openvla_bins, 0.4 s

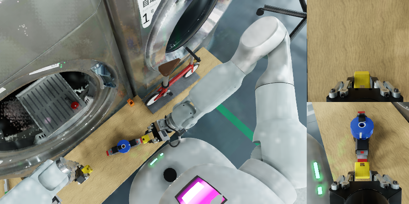R -31 182 906, -48 44 76, -37 -89 28, 36. L -315 323 838, 0 31 95, -69 -69 23, 36. Camera 1180, 0 -31 -95

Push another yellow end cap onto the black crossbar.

128 128 128 128 128 128 54 149 102 138 128 141 166 55
